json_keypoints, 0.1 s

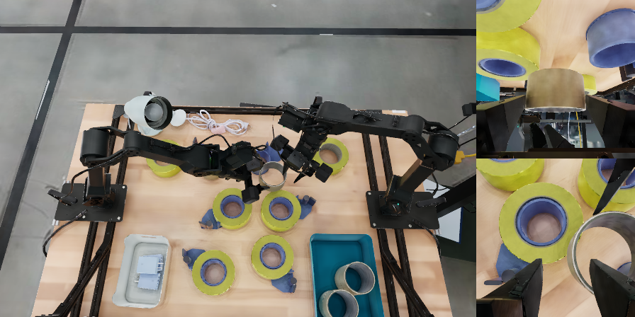R 52 -127 152, -40 30 -86, 60 80 0, 36. L 64 -49 113, 11 -75 -65, 99 15 -1, 77. Camera -305 20 1040, 42 1 -91, 2 -100 0
{"right": {"points": [100.3, -163.2, 255.9, 35.4, -149.2, 152.1, 68.6, -104.6, 152.3]}, "left": {"points": [50.5, 41.0, 190.9, 111.5, -42.3, 112.9, 16.0, -56.7, 113.6]}}

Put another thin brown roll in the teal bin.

{"right": {"points": [97.7, -163.9, 252.4, 32.9, -150.6, 148.5, 65.7, -105.7, 148.7]}, "left": {"points": [50.4, 33.2, 192.2, 90.7, -53.1, 114.0, 35.2, -61.5, 114.8]}}
